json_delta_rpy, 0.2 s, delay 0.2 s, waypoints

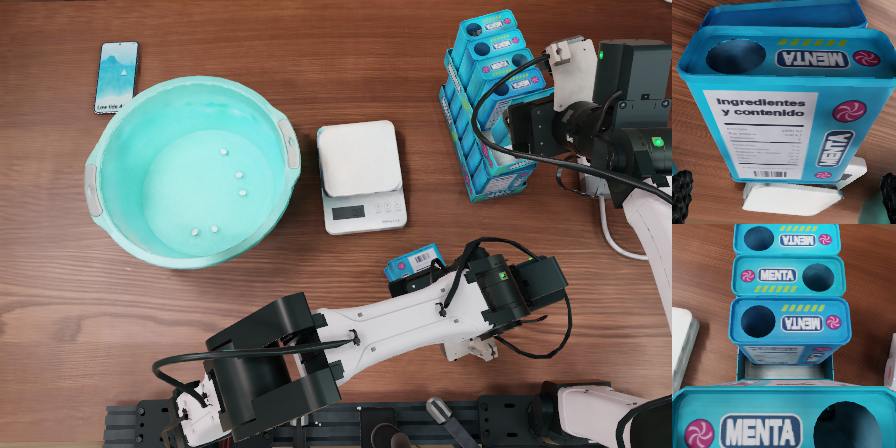R 390 -215 232, 63 16 -76, 27 -96 2, 80. L 195 -80 95, 39 15 -91, -37 93 0, 88. Camera 25 43 903, 30 1 -95, -1 -100 -2

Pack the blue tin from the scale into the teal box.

{"right": {"position": {"x": 15.7, "y": 3.1, "z": -27.9}, "rotation": {"roll": 0.0, "pitch": 2.7, "yaw": 0.0}, "grip": 0.44}, "left": {"position": {"x": 0.5, "y": -0.7, "z": 0.5}, "rotation": {"roll": -0.1, "pitch": 0.2, "yaw": -0.3}}}
